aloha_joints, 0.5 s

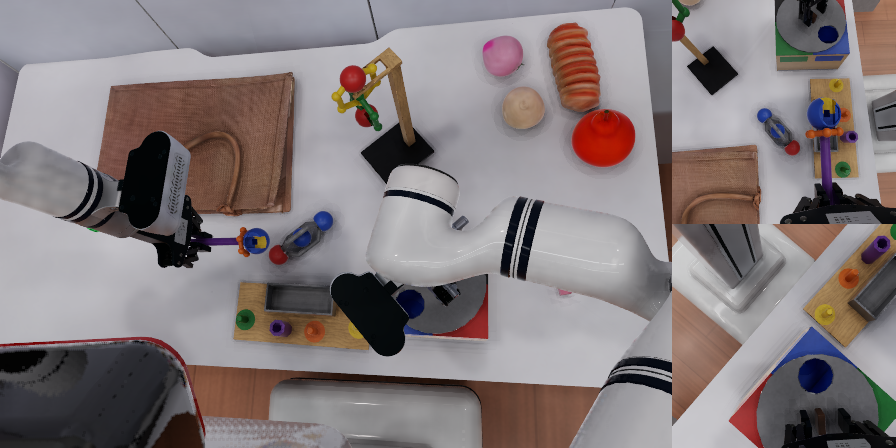R joints 49 83 -141 -106 -116 -81 122, 246 -166 107, -1 2 -100, 74 68 0, 33. L joints -57 -75 124 104 -83 -87 24, 278 127 207, -1 -15 -99, -100 1 0, 9. Camera 134 -204 831, 25 23 -94, 5 -97 -22
[-0.997, -1.311, 2.164, 1.807, -1.457, -1.523, 0.416, 0.17, 0.862, 1.441, -2.453, -1.844, -2.025, -1.421, 2.133, 0.62]

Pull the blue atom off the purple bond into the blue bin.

[-0.997, -1.311, 2.164, 1.807, -1.457, -1.523, 0.416, 0.00, 0.794, 1.340, -2.207, -1.802, -1.730, -1.368, 2.051, 0.92]
